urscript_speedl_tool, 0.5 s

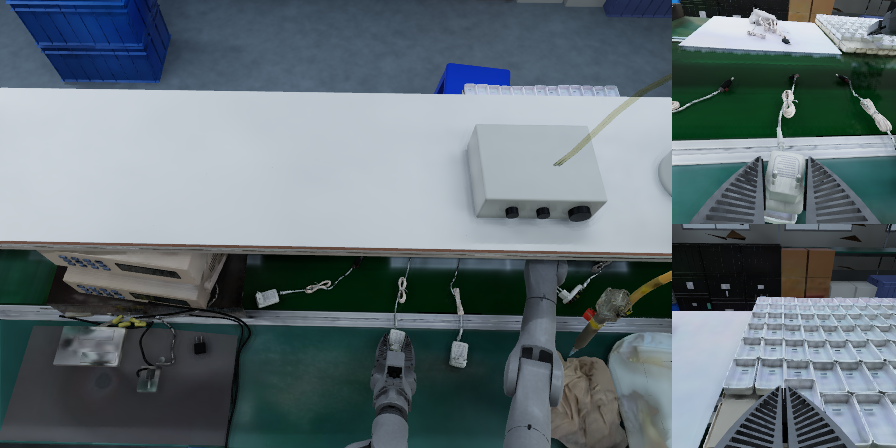R 499 1211 769, 1 46 89, 100 0 -2, 1. L 147 1223 299, 15 59 79, 99 -8 -13, 42. Camera 1278, 0 89 46, 100 0 0

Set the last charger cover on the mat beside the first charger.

speedl(in_tool([0.011, 0.000, -0.009, 0.00, 0.00, 0.00]), a=5) # right
rq_move(255) # right
speedl(in_tool([0.000, 0.000, 0.000, 0.00, 0.00, 0.00]), a=5) # left
rq_move(255) # left
